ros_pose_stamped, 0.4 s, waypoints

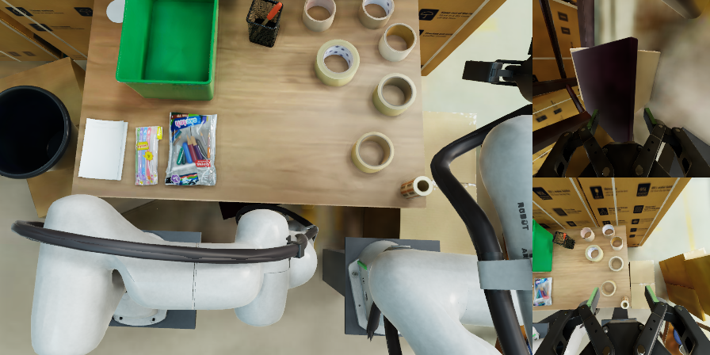R 349 -368 393, 48 0 -88, -2 -100 -1, 85. L 183 51 -426, 68 22 -69, -66 -22 -72, 85. Camera 70 -4 957, 16 1 -99, 4 -100 0
right_pose: {position: {x: 0.3493, y: -0.3677, z: 0.3934}, orientation: {x: -0.969, y: 0.009, z: -0.246, w: 0.004}}
right_gripper: {position: 0.0851}
left_pose: {position: {x: 0.1827, y: 0.0510, z: -0.4260}, orientation: {x: -0.745, y: 0.540, z: -0.229, w: 0.316}}
left_gripper: {position: 0.0849}

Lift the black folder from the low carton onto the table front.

left_pose: {position: {x: 0.1898, y: 0.0501, z: -0.4393}, orientation: {x: -0.744, y: 0.548, z: -0.225, w: 0.308}}
left_gripper: {position: 0.0853}
